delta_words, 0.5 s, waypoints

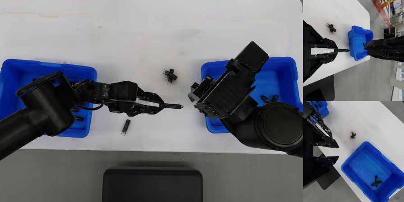R 135 651 91, 1 100 5, 74 3 -68, 29. L 23 735 95, 79 61 -6, -8 0 -100, 13. Camera 851, 0 99 14, 100 0 0

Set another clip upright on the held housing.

R left 47 down 32 near 17 tipaway 3 ccw 5 tipright 1 open 1 L right 3 down 1 away 16 cw 10 close 13
